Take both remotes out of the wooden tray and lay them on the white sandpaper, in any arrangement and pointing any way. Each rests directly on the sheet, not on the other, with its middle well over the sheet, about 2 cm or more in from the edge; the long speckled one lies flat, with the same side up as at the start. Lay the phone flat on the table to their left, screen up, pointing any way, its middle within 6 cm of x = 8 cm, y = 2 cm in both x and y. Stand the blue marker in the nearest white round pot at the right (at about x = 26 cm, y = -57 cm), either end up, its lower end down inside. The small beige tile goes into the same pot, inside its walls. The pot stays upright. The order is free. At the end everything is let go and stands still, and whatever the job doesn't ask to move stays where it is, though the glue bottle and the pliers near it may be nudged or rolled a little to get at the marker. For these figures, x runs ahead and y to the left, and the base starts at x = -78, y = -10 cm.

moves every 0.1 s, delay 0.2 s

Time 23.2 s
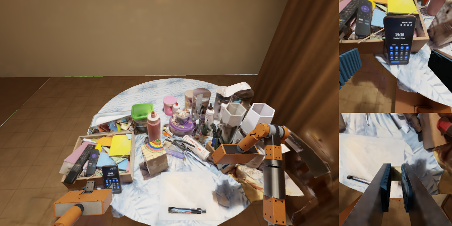C542 R559673346476597509596522517012e580646275 L424672324497570571600500505089e375648219 E500543

R508497498e504501499
hold
hold
hold
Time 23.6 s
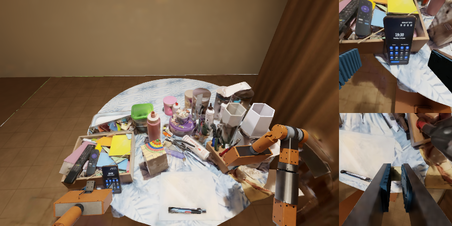C542 R567670344477597512596520520012e584647274 L424672324497570571600500505089e375648219 E500543

hold
R511499511503502499490e501499502
R541498538510506497490e505497507
R577495561517509494490e510494513
R600493563519511491490e513493515
R599493549516510489490e513493514
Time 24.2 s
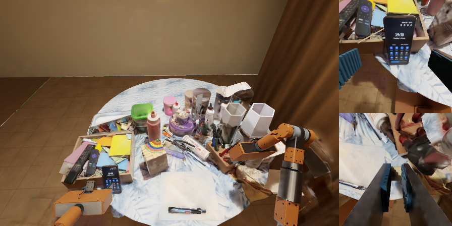C542 R579670355481595524597515517012e585647275 L424672324497570571600500505089e375648219 E500543

R569495527509507492490e509495510
R527498509503503497490e504498505
R504499501
hold
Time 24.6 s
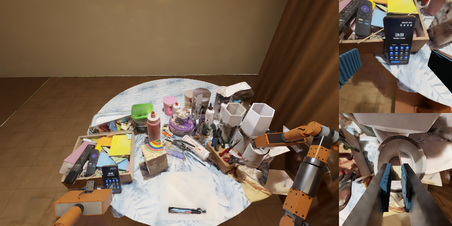C542 R613667372497590543600500507012e590644280 L424672324497570571600500505089e375648219 E500543

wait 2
R500513505e501502497
R500541512e502506489
R500563512e504508482
R499554505e503507485
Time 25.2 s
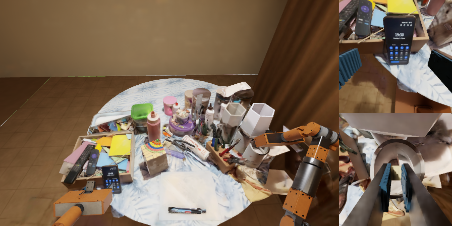C542 R614671374498590545600499507012e590645279 L424672324497570571600500505089e375648219 E500543

R499525500e502503493
R500506499
hold
hold
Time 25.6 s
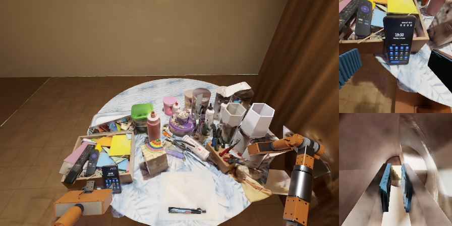C542 R613688376497590543600500507012e591647274 L424672324497570571600500505089e375648219 E500543

hold
R500499501500500500514
R500499501500500500508
hold
R500499500
